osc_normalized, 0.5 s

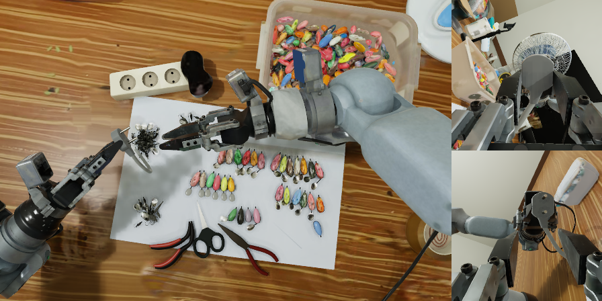R 369 70 233, -21 98 -5, 47 6 -88, 40. L 365 146 224, 65 -74 20, -38 -8 92, 29. Camera 304 -3 748, 10 -3 -99, 0 -100 3

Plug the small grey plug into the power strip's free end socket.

[0.049, -0.233, 0.019, 0.007, 0.001, -0.001, 0.21, 0.207, 0.052, -0.099, 0.474, 0.290, 0.008, 1.00]
